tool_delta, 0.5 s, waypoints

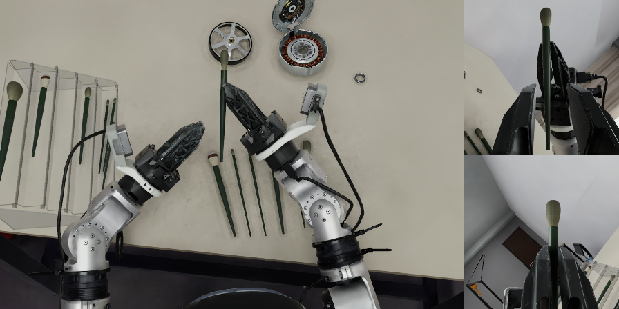R -17 619 404, -63 -43 65, 14 75 64, 8. L -64 647 356, 73 -33 60, 21 -73 -65, 25. Camera 849, -2 90 44, 100 2 0

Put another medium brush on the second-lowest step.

R500500500500500500492 L472498528501500500497
